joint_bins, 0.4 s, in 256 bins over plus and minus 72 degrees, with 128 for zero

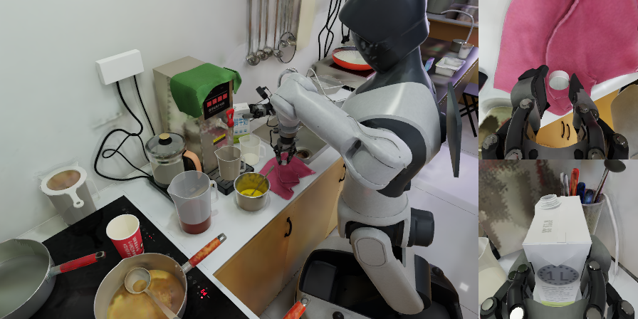R joints -62 -52 74 -73 -53 -39 -5, 586 -249 151, 75 66 1, 66 -75 0, 54. L joints -29 -107 40 -81 -40 9 -49, 319 -96 56, 1 0 -100, -92 -38 -1, 24. Camera 82 933 925, 31 -70 -64, -92 -40 0

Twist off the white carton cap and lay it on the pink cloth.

128 128 128 128 128 129 128 191 138 128 128 133 136 131 127 89
